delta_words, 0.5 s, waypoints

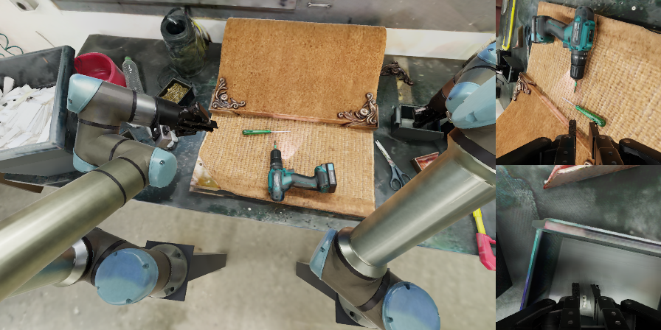R 609 751 454, -1 100 -2, -100 -1 1, 14. L -140 545 342, 69 71 17, -68 71 -18, 16. Camera 767, -5 93 37, 100 6 0

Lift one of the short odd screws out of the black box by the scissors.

R right 0 close 14 L right 0 tipaway 0 open 1
